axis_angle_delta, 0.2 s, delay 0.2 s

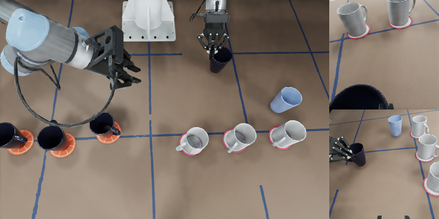R 484 -44 263, -11 64 -76, 99 0 -14, 35. L 296 258 103, 65 0 -76, -16 -98 -14, 10. Camera 836 -5 808, -40 7 -92, 6 100 5

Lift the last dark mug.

right position: 0.0 0.0 0.0; rotation: 0.32 -0.78 -0.54 0.1; gripper: 3.4
left position: 3.1 -7.8 5.2; rotation: -0.01 -0.01 -1.00 23.4; gripper: 0.0
